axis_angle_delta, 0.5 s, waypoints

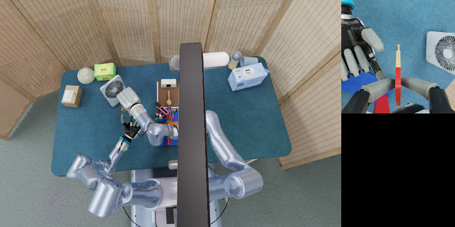R 416 212 277, 13 14 -98, 80 57 18, 5, tips 2 83 128, 6 114 134, -7 87 84, -25 86 81, -44 91 80. L 395 203 238, 57 15 81, 62 -72 -31, 71, tips -1 50 138, 0 139 146, 11 83 87, 29 84 82, 48 90 80. Camera -38 22 1253, 37 -2 -93, -8 -100 -1

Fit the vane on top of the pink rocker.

right position: -1.9 -0.8 13.2; rotation: 0.13 -0.69 0.72 32.9; gripper: 0.0; thumb: 0.0 0.0 0.0; ring: 0.0 0.0 0.0
left position: 0.0 0.0 0.0; rotation: -0.15 -0.62 -0.77 0.2; gripper: 7.8; thumb: 0.0 0.0 0.0; index: 0.0 0.0 0.0; middle: 0.0 0.0 0.0
